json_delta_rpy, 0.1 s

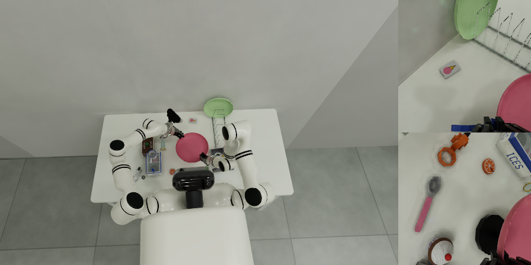R 323 -58 115, 43 32 -84, 67 51 54, 6. L 487 54 147, 30 -37 -88, -80 -60 -2, 10. Camera -187 -10 1438, 46 -3 -89, -9 -100 -1

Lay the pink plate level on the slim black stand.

{"right": {"grip": 0.00}, "left": {"position": {"x": 0.1, "y": 0.3, "z": 0.1}, "grip": 0.00}}
